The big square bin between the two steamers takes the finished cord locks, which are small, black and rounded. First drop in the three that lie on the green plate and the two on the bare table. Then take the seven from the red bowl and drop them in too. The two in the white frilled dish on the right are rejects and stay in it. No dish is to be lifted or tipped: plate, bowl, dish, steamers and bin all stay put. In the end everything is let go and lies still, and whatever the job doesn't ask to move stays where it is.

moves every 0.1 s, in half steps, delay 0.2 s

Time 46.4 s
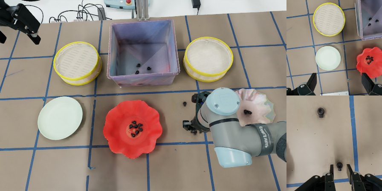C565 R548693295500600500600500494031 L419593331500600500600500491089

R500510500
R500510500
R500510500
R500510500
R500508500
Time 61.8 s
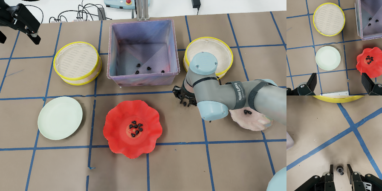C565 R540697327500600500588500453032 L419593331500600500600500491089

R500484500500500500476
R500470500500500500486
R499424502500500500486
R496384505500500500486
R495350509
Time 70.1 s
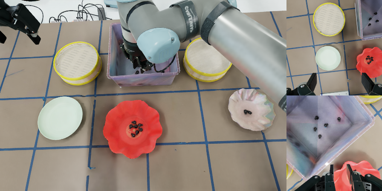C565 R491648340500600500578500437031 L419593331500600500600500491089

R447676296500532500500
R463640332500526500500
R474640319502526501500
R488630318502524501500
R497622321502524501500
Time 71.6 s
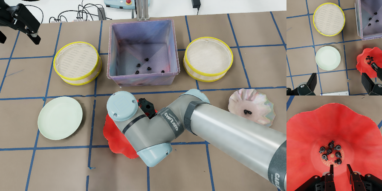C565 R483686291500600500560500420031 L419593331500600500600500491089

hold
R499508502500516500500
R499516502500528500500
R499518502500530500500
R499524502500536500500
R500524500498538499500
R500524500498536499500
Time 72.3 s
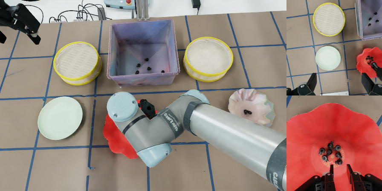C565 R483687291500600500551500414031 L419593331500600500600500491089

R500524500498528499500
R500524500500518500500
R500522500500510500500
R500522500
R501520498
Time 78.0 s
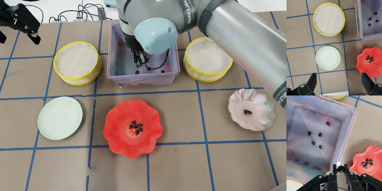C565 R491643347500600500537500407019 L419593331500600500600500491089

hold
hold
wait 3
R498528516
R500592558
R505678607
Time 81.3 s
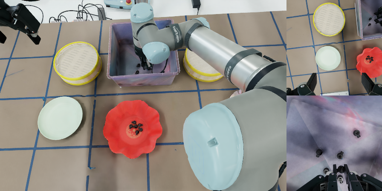C565 R494689371500600500537500407019 L419593331500600500600500491089

R500472500500494500512
R500430489500488500512
R499392480500484500500
R496364460500480500500
R493348444500478500500
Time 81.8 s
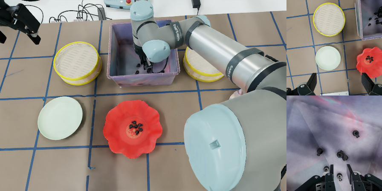C565 R495682370500600500541499409031 L419593331500600500600500491089

R492344426500476500500
R491346411500476500500
R490354396500476500500
R489360387500476500500
R492380392500476500500
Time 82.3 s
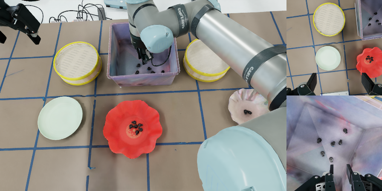C565 R493661361500600500550500414031 L419593331500600500600500491089

R493400401500476500500
R495426423500482500500
R496448443500486500500
R497470463500492500500
R498484478
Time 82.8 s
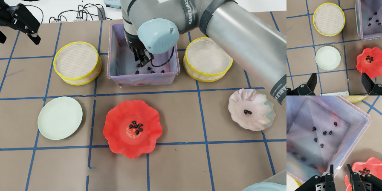C565 R492645347500600500560500420031 L419593331500600500600500491089

R499494487
R498498493
R500500496
hold
hold
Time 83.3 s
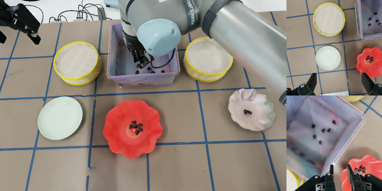C565 R492642344500600500561500421031 L419593331500600500600500491089

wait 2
R497512492500498500500
R485544466500490500500
R471588431500480500500
R460636386500468500500
R456674340500458500500
R466646363500464500500
R475658334500460500500
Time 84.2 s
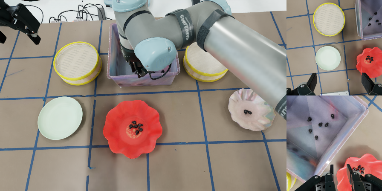C565 R487657332501600500570500429031 L419593331500600500600500491089

R487660315500458500500
R498662296500456500500
R503626339502464501500
R512608350502468501500
R513578387502476501500
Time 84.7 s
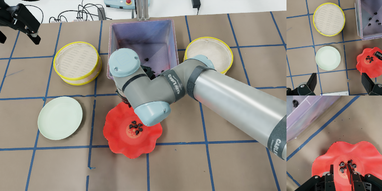C565 R485679308501600500583499444031 L419593331500600500600500491089

R510552423500484500500
R508532452500490500500
R503516475
R502508488
R500504496
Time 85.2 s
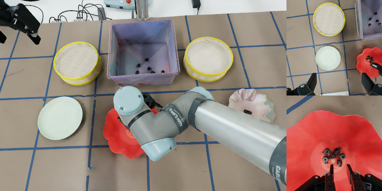C565 R487688294501600500588500452031 L419593331500600500600500491089

hold
hold
hold
hold
R499506502
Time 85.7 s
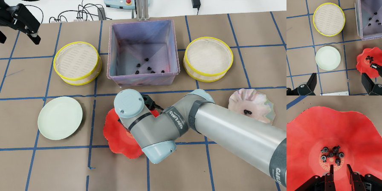C565 R487689293500600500588500453031 L419593331500600500600500491089

R499512504
R499514504
R499518502
R499518502
R500520500
R502520501
R502518501
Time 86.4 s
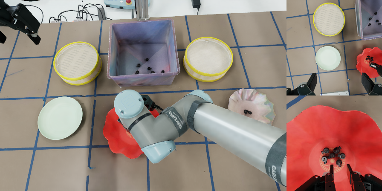C565 R486691294500600500588500453031 L419593331500600500600500491089

R502518501
R502514501
R502514501
R502512501
R500512500
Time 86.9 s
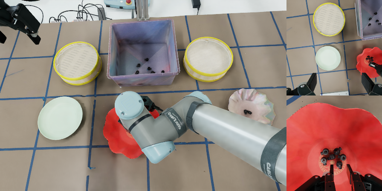C565 R486693294500600500588500453031 L419593331500600500600500491089

R500512500
R501510498
R503510499
R503510499
R503510499
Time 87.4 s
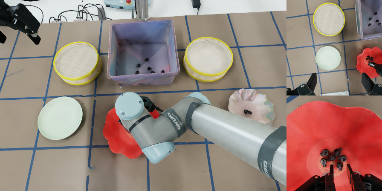C565 R486694294500600500588500453031 L419593331500600500600500491089

R502510501
R500510500
R500510500
R500512500
R502510501
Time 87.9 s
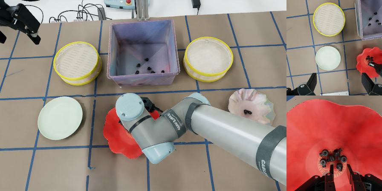C565 R486696294500600500588500453031 L419593331500600500600500491089

R502508501
R503506499
R503504499
hold
hold
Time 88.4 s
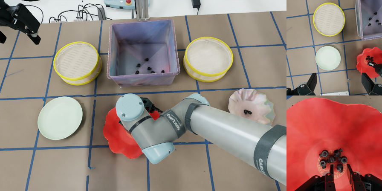C565 R487697294500600500588500453031 L419593331500600500600500491089

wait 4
R498500499500500500469
R498498499500500500469
R498498499500500500469
hold
R499484504500500500477
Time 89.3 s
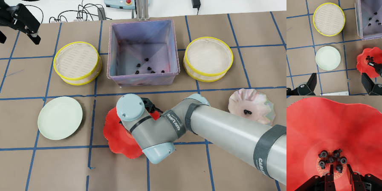C565 R487697294500600500588500453019 L419593331500600500600500491089

R499468508500500500487
R502428535500500500487
R503392561502500501487
R506368592
R508356614
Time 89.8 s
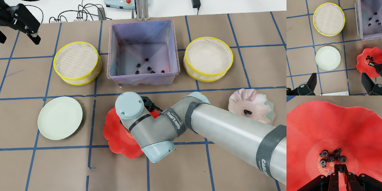C565 R487692295501600500588499453014 L419593331500600500600500491089

R507386595
R510388604
R511388613
R511380628
R510404604
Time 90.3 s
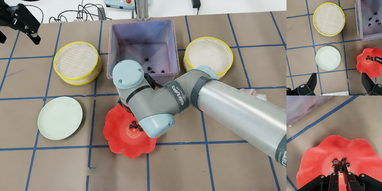C565 R487674310501600500588500453014 L419593331500600500600500491089

R509404611
R510402619
R511394635
R511398630
R510408621
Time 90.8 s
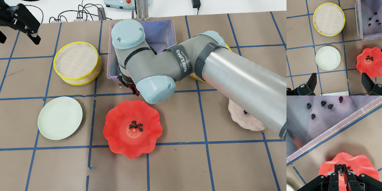C565 R489657330500600501588500453014 L419593331500600500600500491089

R508430593
R506448569
R505468543
R503482525
R503492514
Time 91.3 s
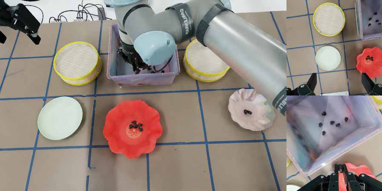C565 R490647343500600501588500453014 L419593331500600500600500491089

R502496507
R502498505
hold
hold
hold
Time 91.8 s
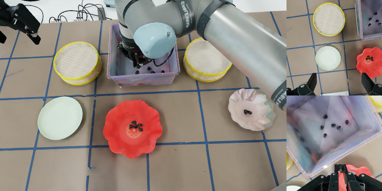C565 R490645345500600501588500453014 L419593331500600500600500491089

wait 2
R498524523
R496582578
R498660647
R500648637
R508704670
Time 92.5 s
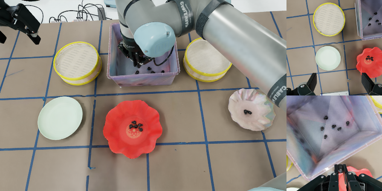C565 R490654353500600500588500453014 L419593331500600500600500491089

R508660627
R515688634
R517670613
R515630585
R511588556
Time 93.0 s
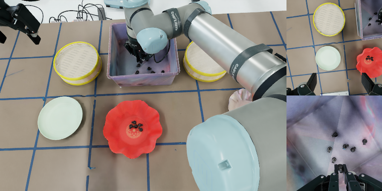C565 R491680374500600500588500453014 L419593331500600500600500491089

R506548530
R503524514
R502510507
R500498500
R499492497
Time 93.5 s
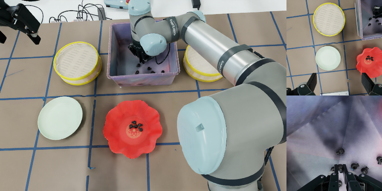C565 R493690379500600500588500453014 L419593331500600500600500491089

R498490495
R498490495
R498490495
R498490495
R500496496
hold
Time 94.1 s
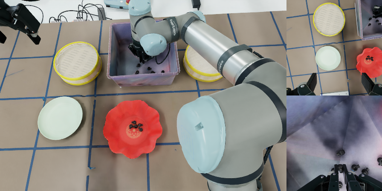C565 R492689379500600501588500453014 L419593331500600500600500491089

hold
hold
hold
hold
R499500502500500500514
R499500502500500500513
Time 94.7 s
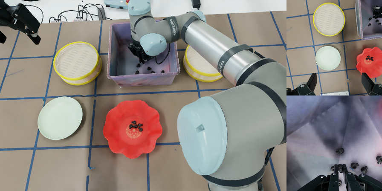C565 R492689379500600500588500453014 L419593331500600500600500491089

R500486500500496500513
R501474498500492500513
R500436478498482499513
R500396460500476500500
R499370435500470500500
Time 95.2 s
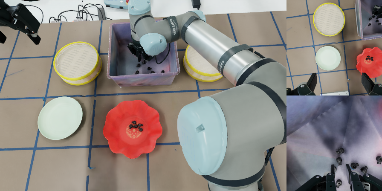C565 R492687379501600500589500455027 L419593331500600500600500491089

R498358414500466500500
R498358397500466500500
R498358386500464500500
R499362378500464500500
R499396406500472500500
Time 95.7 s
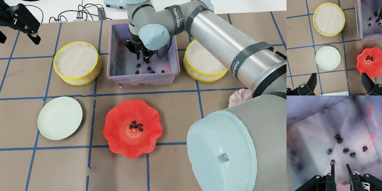C565 R492666366500600500596500471027 L419593331500600500600500491089

R499400401500472500500
R499414412500472500500
R498418414500468500500
R499434429500476500500
R500450444500482500500
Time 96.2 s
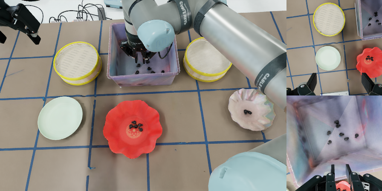C565 R492652353500600501599500485027 L419593331500600500600500491089

R499468463500490500500
R500480477
R499490487
R501494492
R500496494
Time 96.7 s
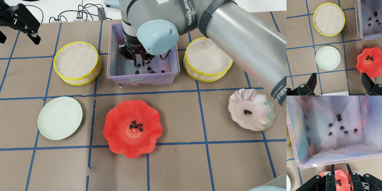C565 R492646347500600501600500492027 L419593331500600500600500491089

R500498496
R500498496
hold
hold
hold
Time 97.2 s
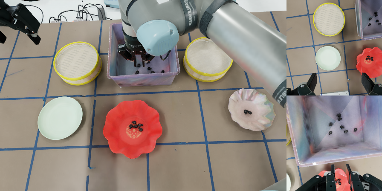C565 R492646346500600501600500493027 L419593331500600500600500491089

R498512493500496500500
R491540469500484500500
R482582433500470500500
R476626388500452500500
R476664343500436500500
R482688305500426500500
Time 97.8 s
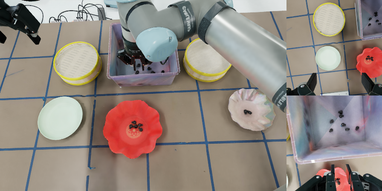C565 R491652341500600500600500501027 L419593331500600500600500491089

R491648338500440500500
R503648324500438500500
R514636321500440500500
R519626325500442500500
R521602354500452500500
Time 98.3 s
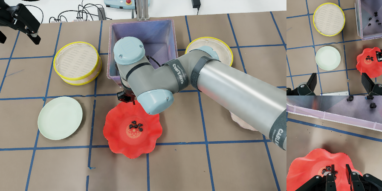C565 R489676315500600500594500534027 L419593331500600500600500491089

R517568398500466500500
R513540438500480500500
R506520468500490500500
R503510486
R500504496
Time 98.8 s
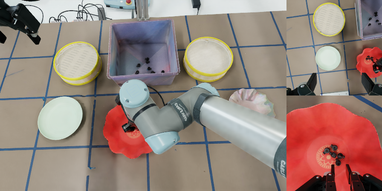C565 R491688297500600500585500552027 L419593331500600500600500491089

hold
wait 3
R499508502
R499514504
R499514504
R501518503
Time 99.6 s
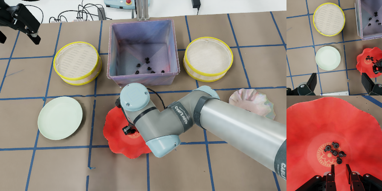C565 R491689297500600500585500553027 L419593331500600500600500491089

R501518503
R502518501
R502520501
R502518501
R502518501
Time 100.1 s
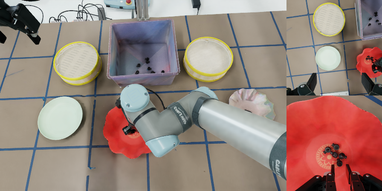C565 R491691297500600500585500553027 L419593331500600500600500491089

R502514501
R503514499
R503512499
R503512499
R503512499
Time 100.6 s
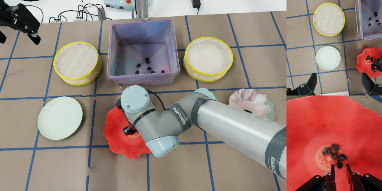C565 R491693297500600500585500553027 L419593331500600500600500491089

R502512501
R502510501
R502510501
R502510501
R501510498
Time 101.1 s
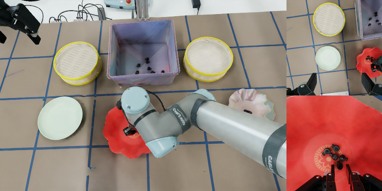C565 R491695297500600500585500553027 L419593331500600500600500491089

R501510498
R501510498
R503510499
R503510499
R502508501
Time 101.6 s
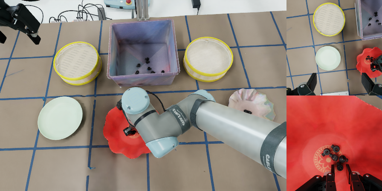C565 R491696297500600500585500553027 L419593331500600500600500491089

R502506501
hold
hold
hold
hold
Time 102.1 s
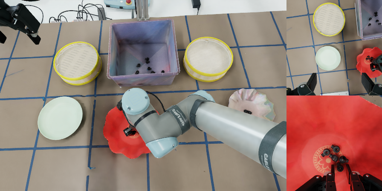C565 R491697297500600500585500553027 L419593331500600500600500491089

R500500500500500500473
R500500500500500500473
R500498500500500500473
hold
R499484502500500500481
R500470504500500500486
